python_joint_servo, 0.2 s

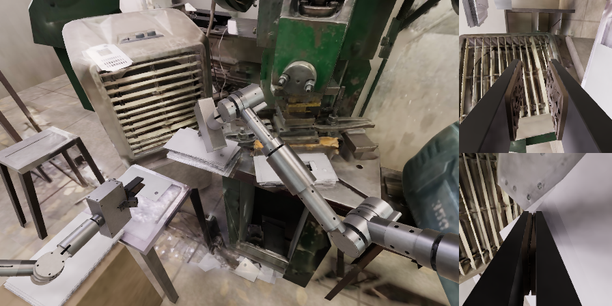R joints 158 -117 -87 -61 -3 72 104, 703 92 80, 65 30 -70, -64 -29 -71, 0. L joints 73 54 -20 -104 69 56 -38, 554 295 -10, 93 -33 -17, -16 6 -99, 17. Torso joints 142. Base. Head 0 42. Camera 82 -2 544, 74 0 -67, -1 -100 0
right.servo_j([2.751, -2.044, -1.516, -1.070, -0.051, 1.257, 1.812])
right.gripper.move(0.000)
left.servo_j([1.271, 0.946, -0.353, -1.814, 1.204, 0.974, -0.658])
left.gripper.move(0.017)
torso.move(0.142)
base.move(0.000, 0.000, 0.000)
head.move(0.000, 0.731)

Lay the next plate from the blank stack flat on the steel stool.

right.servo_j([2.734, -2.045, -1.521, -1.089, -0.033, 1.256, 1.784])
left.servo_j([1.269, 0.969, -0.350, -1.813, 1.211, 0.997, -0.640])
head.move(0.000, 0.730)
